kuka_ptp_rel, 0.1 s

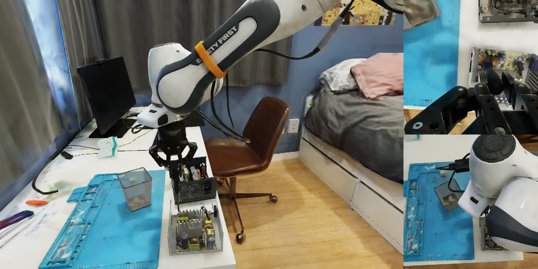R joints -3 24 34 -110 -18 129 -124, 545 292 172, 0 0 -100, -27 -96 0, 20. Camera -1 456 535, 83 -38 -40, -43 -90 -2

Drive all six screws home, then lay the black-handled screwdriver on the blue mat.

PTP_REL {A1 -0.03, A2 0.03, A3 0.02, A4 -0.01, A5 0.06, A6 0.00, A7 0.22}
GRIP(0.3)
